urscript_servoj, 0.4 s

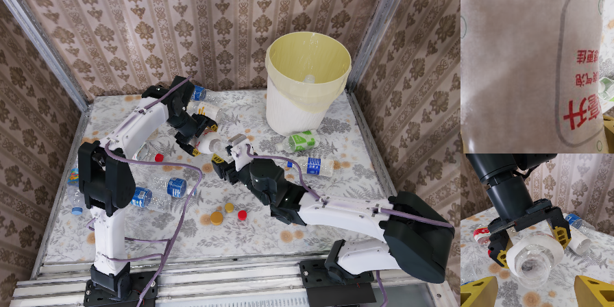R joints 51 76 36 30 19 2, 296 -13 233, 83 54 -16, 55 -84 2, 56. L joints -28 122 112 -66 24 -70, 398 49 146, 3 -46 -89, 67 -65 36, 73. Camera -117 -11 860, 54 -2 -84, -7 -100 -2
servoj([0.8982, 1.3277, 0.6320, 0.5249, 0.3325, 0.0370]) # right
rq_move(101) # right
servoj([-0.4866, 2.1291, 1.9589, -1.1523, 0.4153, -1.2245]) # left
rq_move(55) # left

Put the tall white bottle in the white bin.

servoj([0.8896, 1.3552, 0.6320, 0.5834, 0.3307, 0.0539]) # right
rq_move(100) # right
rq_move(162) # left
